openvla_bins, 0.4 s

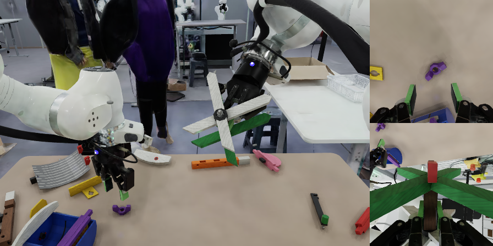R 92 1 635, -49 84 -21, 83 38 -40, 21. L -187 189 750, 3 90 44, 79 25 -56, 59. Camera 567, -2 -90 -44

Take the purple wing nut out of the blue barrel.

128 128 128 128 128 128 0 131 127 128 127 78 105 196
